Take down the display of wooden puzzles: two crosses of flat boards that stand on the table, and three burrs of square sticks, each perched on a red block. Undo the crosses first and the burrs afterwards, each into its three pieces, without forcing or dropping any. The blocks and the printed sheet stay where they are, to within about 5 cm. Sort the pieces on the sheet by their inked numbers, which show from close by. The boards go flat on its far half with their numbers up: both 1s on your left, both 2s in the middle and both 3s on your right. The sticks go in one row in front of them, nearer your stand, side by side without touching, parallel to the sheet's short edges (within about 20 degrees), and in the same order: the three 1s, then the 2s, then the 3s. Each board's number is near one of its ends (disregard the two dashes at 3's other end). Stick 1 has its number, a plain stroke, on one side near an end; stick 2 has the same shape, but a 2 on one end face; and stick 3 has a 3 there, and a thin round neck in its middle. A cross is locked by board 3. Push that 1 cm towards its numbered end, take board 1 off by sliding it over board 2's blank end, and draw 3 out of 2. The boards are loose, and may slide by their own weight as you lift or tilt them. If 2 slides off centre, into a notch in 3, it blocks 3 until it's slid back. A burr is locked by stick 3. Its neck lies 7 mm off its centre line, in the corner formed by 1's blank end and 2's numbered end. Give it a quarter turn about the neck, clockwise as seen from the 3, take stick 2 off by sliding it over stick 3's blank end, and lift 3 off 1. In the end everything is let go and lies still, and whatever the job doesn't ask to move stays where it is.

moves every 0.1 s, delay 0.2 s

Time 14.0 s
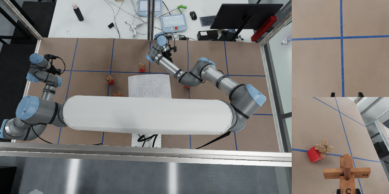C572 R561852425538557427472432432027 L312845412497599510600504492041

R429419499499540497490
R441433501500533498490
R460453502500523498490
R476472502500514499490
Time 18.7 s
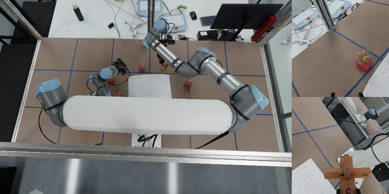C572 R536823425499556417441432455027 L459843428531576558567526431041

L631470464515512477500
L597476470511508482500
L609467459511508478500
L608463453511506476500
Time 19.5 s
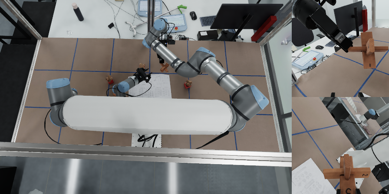C572 R536823425499556417441432455027 L514829410563545563563518424041

L516494490501501496500
L507498496
L503500499
hold
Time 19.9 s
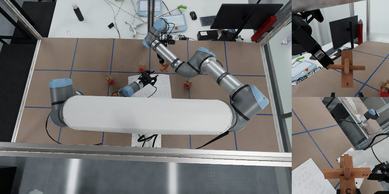C572 R536823425499556417441432455027 L524824403568538563563514424041

hold
hold
hold
hold
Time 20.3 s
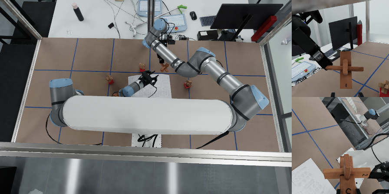C572 R536823425499556417441432455027 L525824403568537563563513423041

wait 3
L504502504
L508504508501499499500
L512507511
L515507513502499498500
L513506511
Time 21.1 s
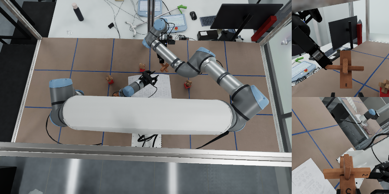C572 R536823425499556417441432455027 L526825404568537563563514423041

L513506511
L512507510502499498500
L512507510
L512507510
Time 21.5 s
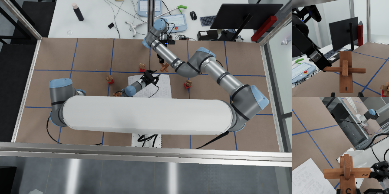C572 R536823425499556417441432455027 L529827406568536564564514424041

L511507509
L510506509501499499500
L509505507
L508504507
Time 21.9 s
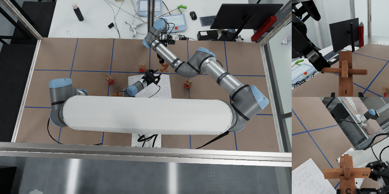C572 R536823425499556417441432455027 L532829408568534564564514425041

L507503507
L507502507
L506502506
L506502505
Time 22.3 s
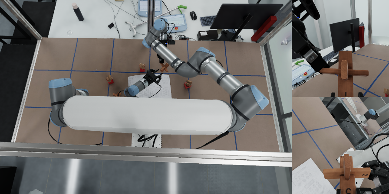C572 R536823425499556417441432455027 L534830410568534565565514425041

L506502505
L505502504
L505501504
L504501504
